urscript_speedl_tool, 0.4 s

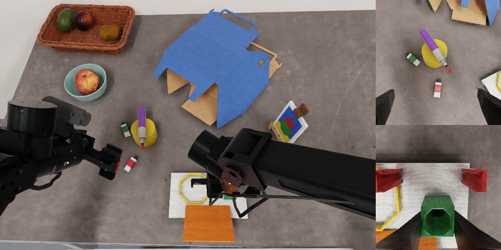R 62 652 204, 0 99 12, 100 0 -2, 30. L -205 520 264, 29 77 57, 89 0 -45, 88. Camera 710, -5 87 50, 100 5 0

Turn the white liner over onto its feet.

speedl(in_tool([-0.004, -0.002, 0.018, 0.01, 0.01, 0.00]), a=5) # right
rq_move(196) # right
speedl(in_tool([0.000, 0.000, 0.000, 0.00, 0.00, 0.00]), a=5) # left
rq_move(0) # left
